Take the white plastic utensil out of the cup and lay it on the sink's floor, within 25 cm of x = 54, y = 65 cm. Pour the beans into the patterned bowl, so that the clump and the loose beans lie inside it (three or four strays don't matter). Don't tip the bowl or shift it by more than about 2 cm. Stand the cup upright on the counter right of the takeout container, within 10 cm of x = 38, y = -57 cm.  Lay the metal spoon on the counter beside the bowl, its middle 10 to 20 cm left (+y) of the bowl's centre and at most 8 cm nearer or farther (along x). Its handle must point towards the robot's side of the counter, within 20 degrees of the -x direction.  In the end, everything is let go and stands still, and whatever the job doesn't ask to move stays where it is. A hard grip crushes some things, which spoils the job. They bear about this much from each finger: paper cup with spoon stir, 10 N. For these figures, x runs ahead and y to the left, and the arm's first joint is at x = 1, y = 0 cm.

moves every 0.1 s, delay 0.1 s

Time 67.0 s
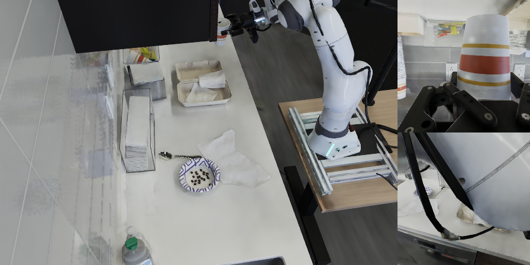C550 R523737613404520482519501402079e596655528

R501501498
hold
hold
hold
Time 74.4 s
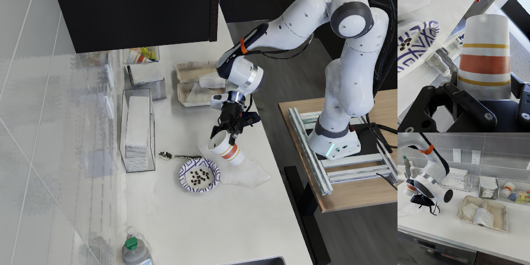C550 R522738427478516404561425473079e608631482

R487510467492500486500
R486510465490500483500
R485507472491501486500
R485508474490501484500
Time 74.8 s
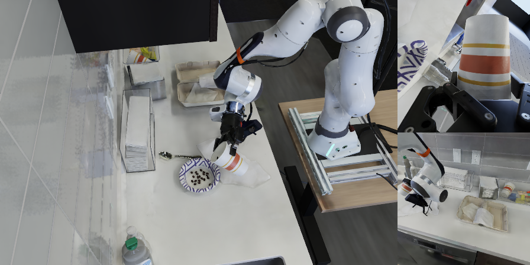C550 R523740417483514402550416479079e604633479

R484508479489502481500
R482506486488503478500
R480506491487504476500
R479506496487504475500
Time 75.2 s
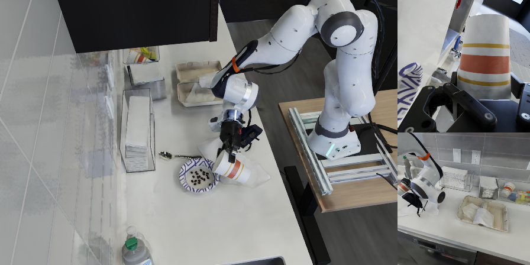C550 R524743412485510402532406486079e599636477

R478505498487505474500
R477505501488505474500
R476504503488505474500
R474503504489505474500
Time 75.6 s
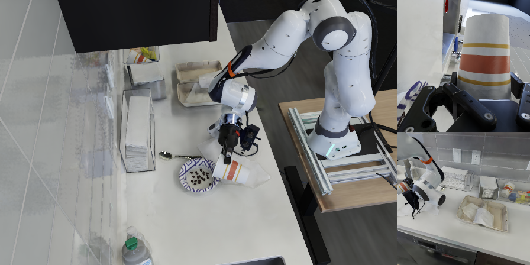C550 R522745411486505401507400494079e594638477

R473502504489504474500
R474502504490504475500
R475502503491504477500e482512507
R476502504492504478500
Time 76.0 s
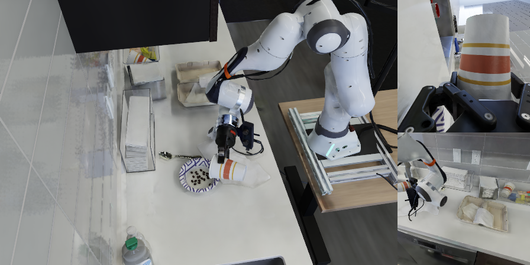C550 R519746412485503401482402500079e591640477

R476503504492503479500
R476503505493503480500
R477503504494503481500
R479503504494502483500
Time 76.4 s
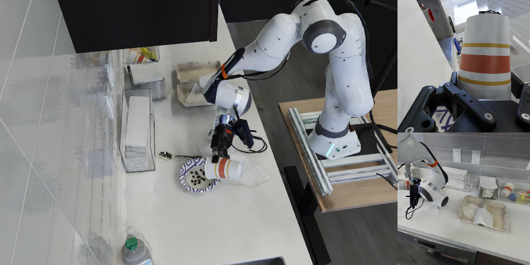C550 R516746413484502401463407504079e589642478

R480503504495502485500
R481503504495502485500
R481503504495502486500
R482503504495502487500
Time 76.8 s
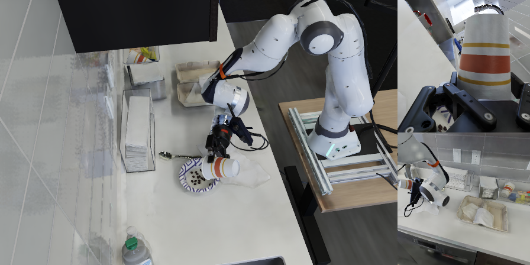C550 R514747414484502401450414506079e587643478

R482503504495502488500
R483503504495502488500
R483502504495502488500
R484502504495501488500
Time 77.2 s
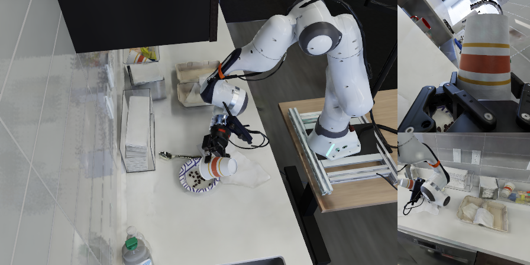C550 R513747414483502401441420508079e586643479

R484501504495501489500
R484501504495501489500
R484502504495501489500
R485502504495501489500
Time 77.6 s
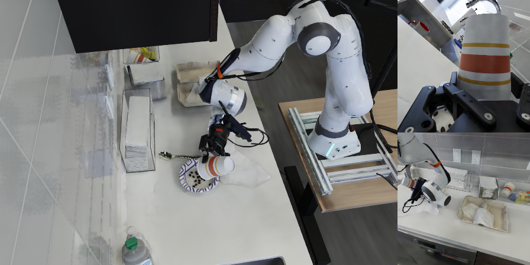C550 R511747415483502401433427510079e586644479

R485502504495501489500
R487501504496501492500
R488501503497501495500
R489501503497501497500
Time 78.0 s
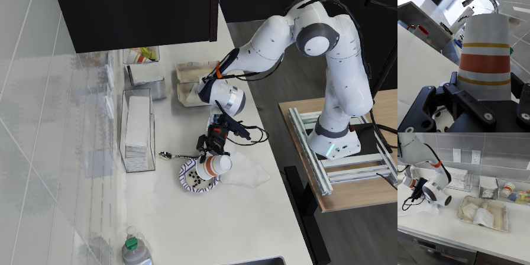C550 R510747415483502402428432512079e585644479

R490501502497500498500
R490501502497500498500
R490501502497500498500
R490501502497500498500
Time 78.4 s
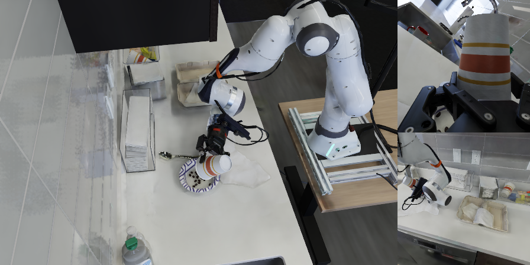C550 R510747415483502402427433512079e585644479

R490501503497501498500
R490501503497501499500
R490501503
R490501503
R490501503
R489501504497501494500
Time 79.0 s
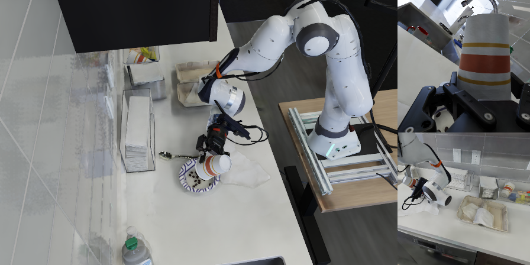C550 R510747415483502402427433512079e585645479

R489502505496500490500
R490502505496500486500
R491502504497500485500
R492502503497500484500
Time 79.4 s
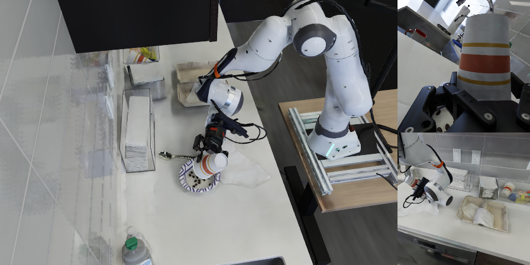C550 R507748417482501402420442514079e584646480

R492502503497500483500
R492503503497499482500
R491504503498499482500
R490505504498500482500
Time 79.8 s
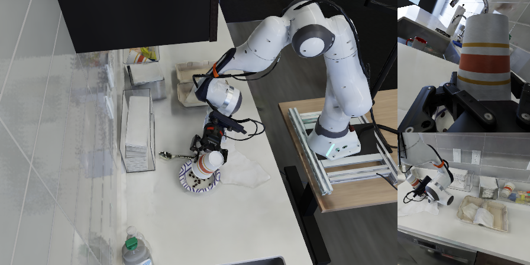C550 R506748418482501402411457516079e583646480

R489505504499500482500
R489506504499500482500
R489506503500500482500
R489506503500500482500
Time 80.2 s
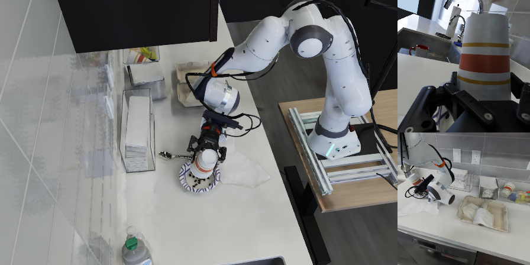C550 R503748419482502402405473517079e582647480

R489506503500501482500
R490506503499501482500
R490507503499501482500
R492506502500500487500
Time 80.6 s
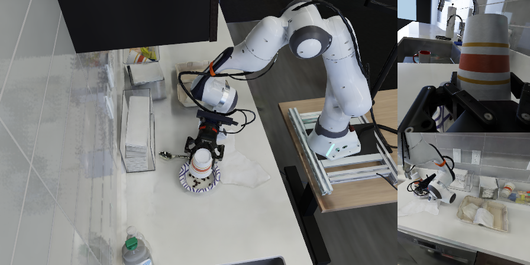C550 R501749419482503402402490518079e581648480

R493506502501500492500
R495505501501500496500
R496505501
R497505501
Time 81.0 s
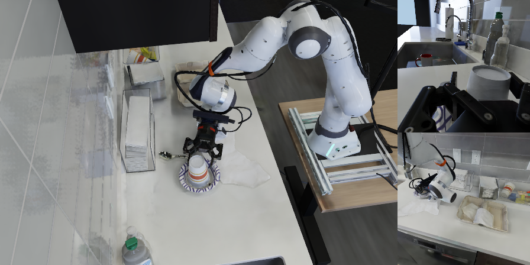C550 R500749419482504402402496518079e581648480

R497505501
R497505501
R497504501
R498503501
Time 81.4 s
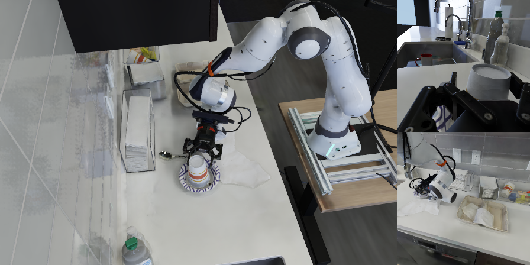C550 R500750420482504402402497518079e581648480

hold
hold
hold
hold
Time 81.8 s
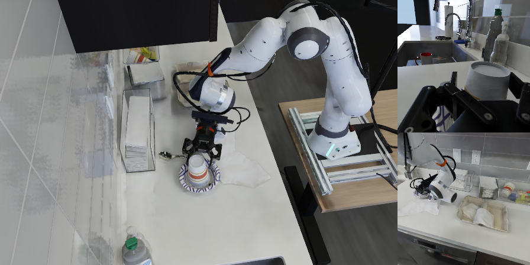C550 R499751420482505402402497518079e580649480

hold
R499500499502500498500
R498501499505500495500
R498501498507501493500
R498500497508501492500
R499497496508501492500
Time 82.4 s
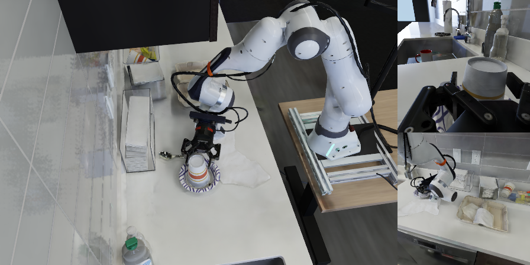C550 R498753420482511402402502519079e581648480

R500496495508501492500
R501496496506500494491
R503498497504500497491
R504499498502500499493
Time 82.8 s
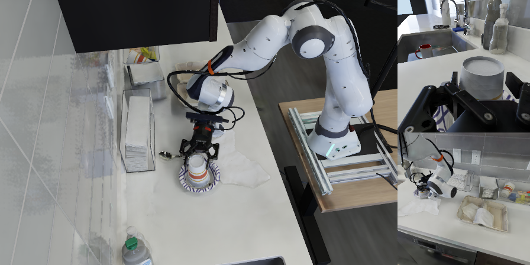C550 R497753419482518403402507519069e583646479

R504501499
R505502498
R505504498
R505503498
R505503498
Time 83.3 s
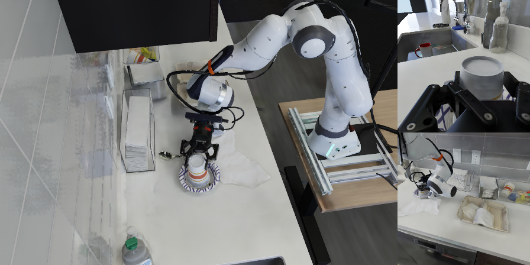C550 R497753420482519403402507519070e583646479

R505502498
R505502498
R505502498
R504502498
R504501499
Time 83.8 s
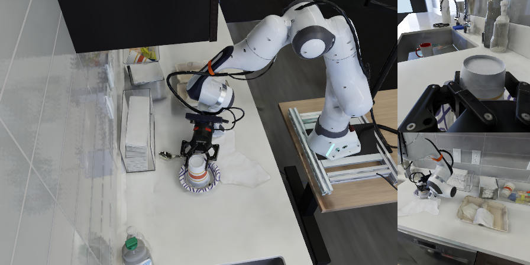C550 R498754419483519403402508519070e583646479

hold
hold
R500499502
R500498501
R500498501
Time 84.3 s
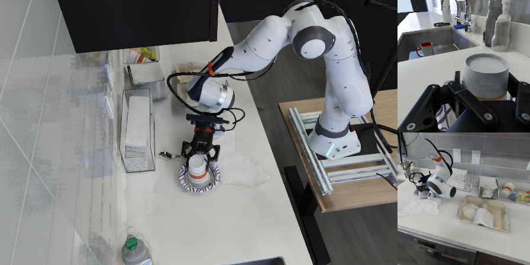C550 R498755419483519403402508519070e583646478

hold
R500498500
R500498500
R500498500
R500498500
R500498500
R500498501
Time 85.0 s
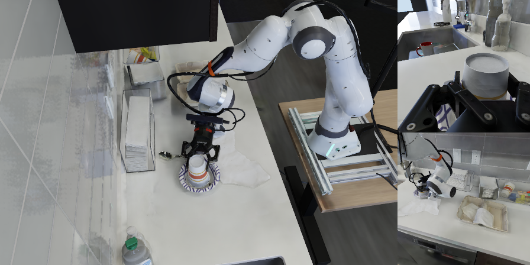C550 R498755419483520403402507519070e583646478

R500498500
R500497500
R500497500
R500497500
R500497500
R500497500
R500497500
R499498500
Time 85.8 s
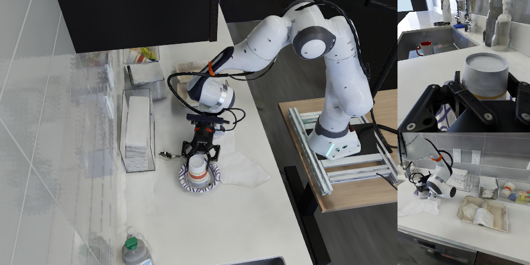C550 R498755419483520403402507519070e583646478

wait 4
R500501500
R500503500
R500504500
R500505500
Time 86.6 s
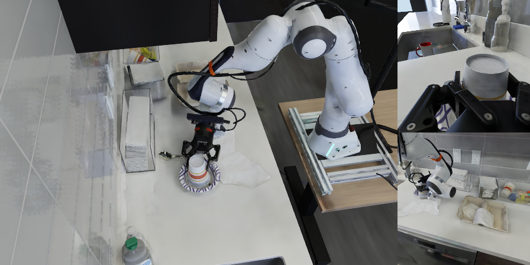C550 R498754419482519403402507519070e583646478

R500507500
R500508500
R499509500
R499510500
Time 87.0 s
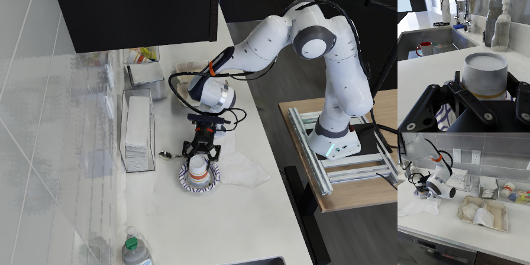C550 R499755419482519404402507519070e583646478

R498510500
R498511499
R497511499
R497510499
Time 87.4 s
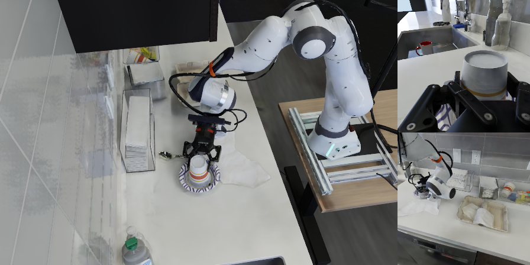C550 R499756419482519404402507520070e583646478

R497510499
R497509499
R497509499
R497509499
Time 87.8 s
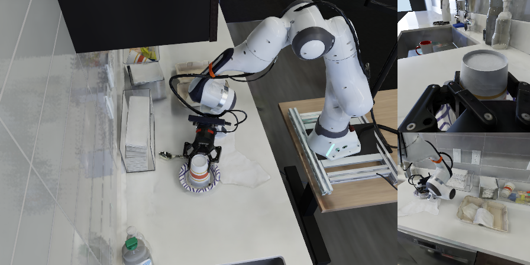C550 R499757419482519404402507520070e582647478

R496509499
R496508499
R496508499
R496508499
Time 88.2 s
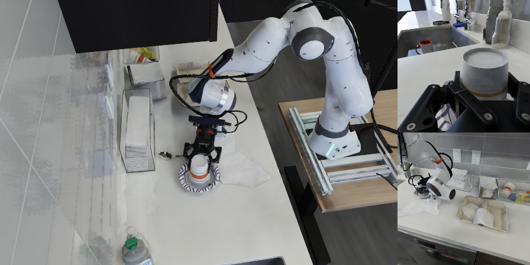C550 R500758419482519404402507520070e582647478

R496509499
R496509499
R496509499
R496509499
R496508499
R495508499
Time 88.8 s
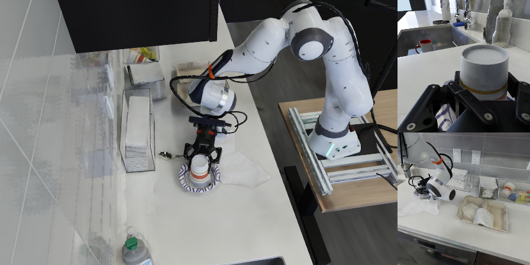C550 R500759419482520404402507520070e581648478

R495506499
R495506499
R495506499
R495506499
R495507499
R495507499
R500500500
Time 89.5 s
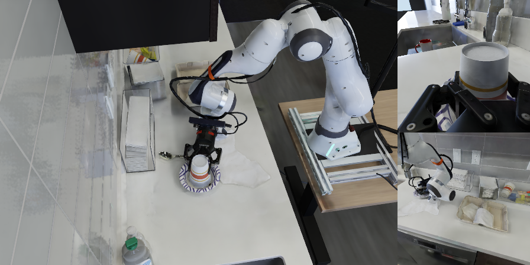C550 R500760419482519404402507520070e581648478

R500500500
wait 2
R500498500
R500497500
R500494500
R500491500
R500486500
R500481500
R501478500
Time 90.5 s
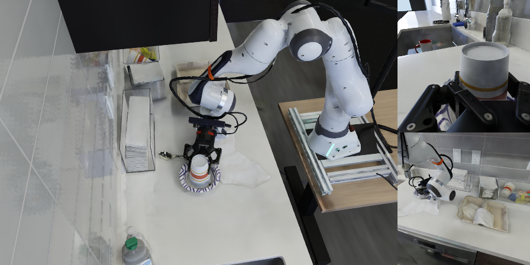C550 R499759419482519404402506520070e581648478

R502477500
R503473500
R505470500500499497500
R507467501500499497500
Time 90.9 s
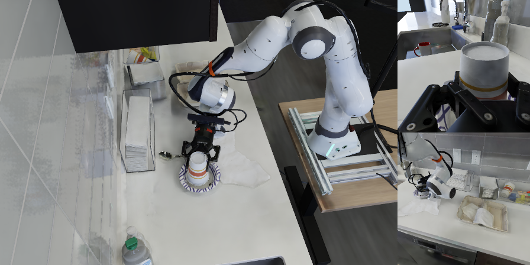C550 R498753419481518403402505520070e584646478

R509465501501499497500
R510465501501498497500
R511466501502498497500
R512476501502498497500
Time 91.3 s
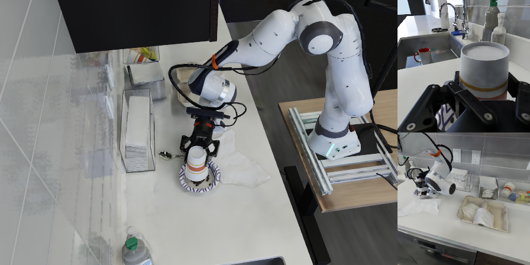C550 R497744419481517403402505521070e588642479

R512485502502498497500
R511494502503498497500
R510499502503498496500
R509500502503498496500
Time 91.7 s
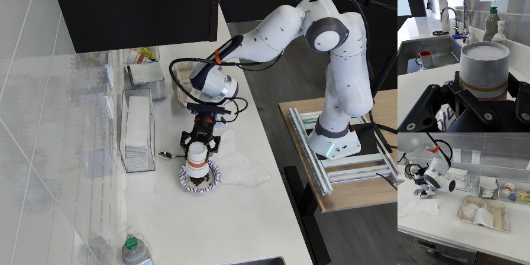C550 R498740419481516403402505520070e591640479

R509499502503498497500
R508499502503499497500
R508499501503499497500
R509498503503498501500
R509497504504498505500
R509495508505497513500
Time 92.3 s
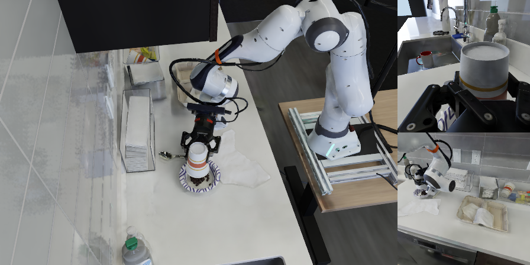C550 R498740419481517403402504520070e591640479

R510494510506496519500
R511493512507495523500
R512492512507495525500
R513491512507495526500
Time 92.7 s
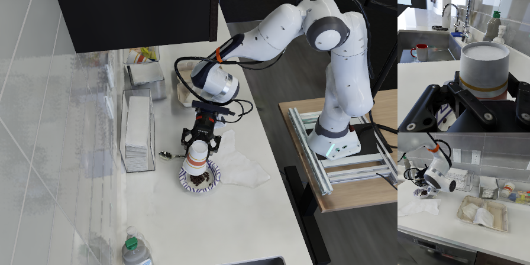C550 R498740421479517404403483518070e592639479

R514490512507494526500
R514490513506494526500
R514490513506494526500
R514490514506494526500
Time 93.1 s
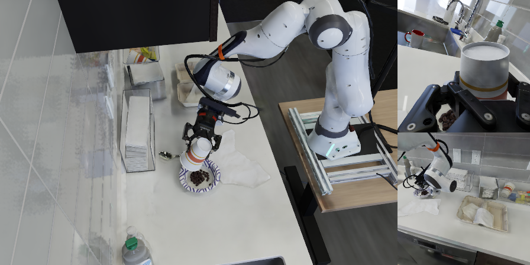C550 R499738424478517404411457513070e594638480

R514490514506494527500
R514489516506494527500
R514489518506495526500
R515488525507496526500
